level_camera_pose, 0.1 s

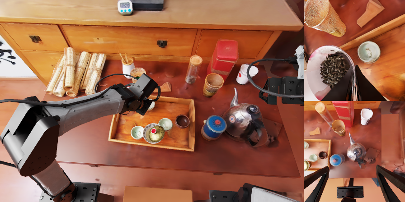R 364 398 266, 2 88 47, 100 1 -6, 98. L -62 623 383, 2 85 53, 84 27 -46, 6. Camera 709, -1 85 53, 100 1 0
R591599317502588547600501494098 L484656346502585553584527454006

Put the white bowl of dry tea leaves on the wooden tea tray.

L486655346502584554584527454000
